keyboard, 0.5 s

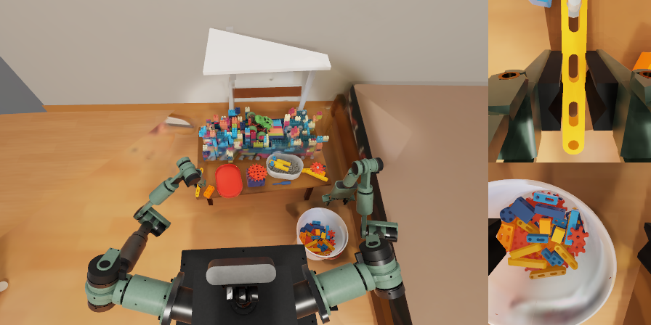R 421 1259 553, -1 100 -2, 100 1 4, 75. L -263 1228 648, 0 98 21, 100 2 -7, 13. Camera 1263, -2 84 54, 100 2 0

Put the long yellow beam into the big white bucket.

L> d64 r78 s37 i2 e9 l2 x13
